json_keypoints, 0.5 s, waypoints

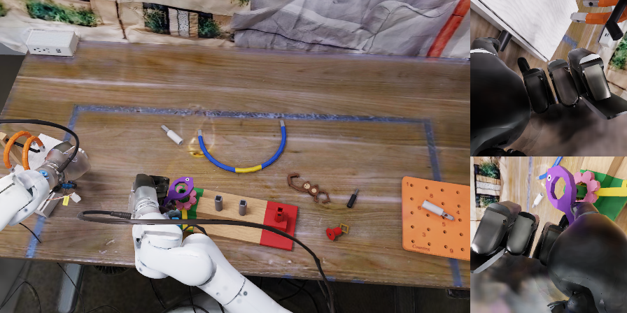R 448 163 122, 47 -38 -79, -64 -77 -1, 10, tips 3 -151 239, 1 -170 239, 9 -146 145, 33 -145 138, 48 -147 128. L 513 431 65, 16 47 -87, 95 -31 0, 33, tips -38 148 232, -37 189 232, -13 155 133, 7 158 128, 24 168 121. Camera -8 -32 1105, 51 4 -86, 8 -100 0
{"right": {"points": [390.8, 209.0, 217.6, 457.1, 174.4, 122.6, 438.3, 151.6, 122.4], "thumb": [3.0, -151.3, 239.4], "index": [1.4, -169.6, 239.4], "middle": [9.0, -145.7, 144.6], "ring": [32.9, -145.4, 137.7], "little": [48.2, -147.3, 128.2]}, "left": {"points": [493.9, 373.7, 168.7, 538.2, 422.4, 65.0, 488.1, 438.9, 64.8], "thumb": [-37.9, 147.9, 232.1], "index": [-36.8, 189.3, 231.6], "middle": [-13.0, 155.2, 133.2], "ring": [7.2, 158.4, 128.1], "little": [23.7, 168.3, 120.8]}}

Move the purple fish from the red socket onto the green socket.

{"right": {"points": [392.5, 208.0, 199.7, 455.4, 169.6, 104.5, 442.6, 154.3, 104.3], "index": [1.4, -169.7, 239.5]}, "left": {"points": [495.1, 373.3, 168.7, 540.1, 421.7, 64.8, 487.2, 438.9, 64.8], "thumb": [-37.5, 148.8, 231.8], "index": [-36.4, 188.1, 231.3], "middle": [-12.9, 155.2, 133.3]}}
